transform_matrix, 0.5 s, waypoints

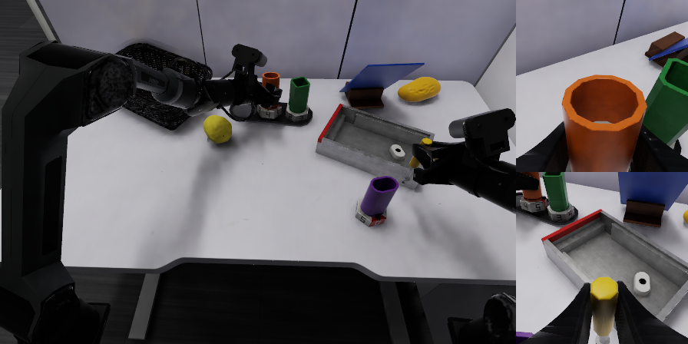R 287 -253 147, 85 33 -41, 36 -93 1, 16. L 542 20 79, 68 -58 -45, -60 -79 11, 42. Camera -93 16 536, 63 4 -77, 5 -100 -1
right matrix: 0.380 0.363 0.851 0.287 0.154 -0.932 0.329 -0.253 0.912 0.006 -0.410 0.147; gripper: 0.016
left matrix: 0.418 -0.602 0.680 0.542 -0.191 -0.790 -0.582 0.020 0.888 0.113 -0.445 0.079; gripper: 0.042

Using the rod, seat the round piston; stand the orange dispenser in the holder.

right matrix: 0.379 0.363 0.851 0.287 0.154 -0.932 0.329 -0.253 0.912 0.006 -0.409 0.147; gripper: 0.000
left matrix: 0.392 -0.609 0.689 0.551 -0.195 -0.787 -0.585 0.019 0.899 0.095 -0.427 0.069; gripper: 0.000
